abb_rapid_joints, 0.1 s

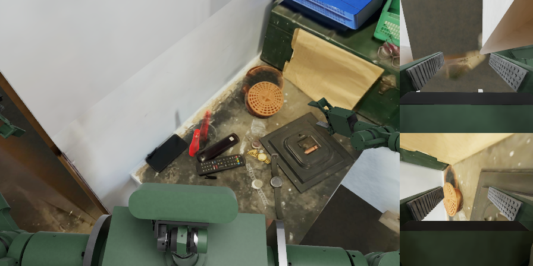R joints 7 41 127 85 113 7 -114, 650 -445 104, 69 34 -64, -45 -49 -74, 85. L joints -22 49 -54 -96 -106 145 -24, 343 504 417, 30 -2 -95, -64 -74 -19, 85. Camera -123 -34 1145, 53 3 -85, 5 -100 0
T_ROB_R: MoveAbsJ [7.0,40.6,127.1,85.3,113.4,7.0,-114.4], vmax, fine, tool0;
T_ROB_R: g_MoveTo 85.2;
T_ROB_L: MoveAbsJ [-22.5,49.5,-54.2,-95.7,-106.0,145.2,-23.9], vmax, fine, tool0;
T_ROB_L: g_MoveTo 85.2;

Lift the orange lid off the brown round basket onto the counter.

T_ROB_R: MoveAbsJ [-4.3,48.0,132.4,74.0,108.5,19.3,-103.2], vmax, fine, tool0;
